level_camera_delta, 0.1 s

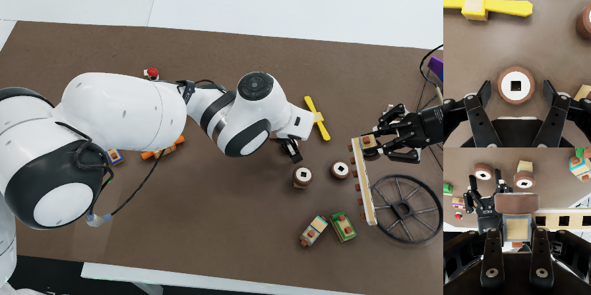R 323 677 392, -81 58 2, 0 3 -100, 32. L 184 846 483, 35 93 13, 35 0 -94, 77. Camera 859, -1 87 49, 100 1 0

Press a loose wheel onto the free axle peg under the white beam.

R500500500500500500468 L503500502500500500460
